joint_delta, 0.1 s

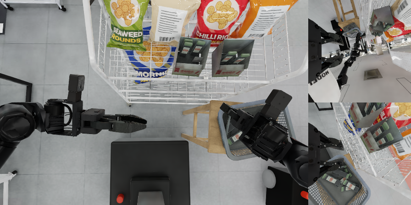R joints 10 -69 26 -126 -113 6 -57, 346 -308 23, 40 -4 -91, -45 -88 -16, 36. L joints -18 49 -35 -99 94 57 -43, 293 23 194, -10 -100 1, -27 4 96, 43. Camera 300 6 697, 11 -3 -99, -2 -100 3

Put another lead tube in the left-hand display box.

R514475473567362506496499 L500500500500500500500501
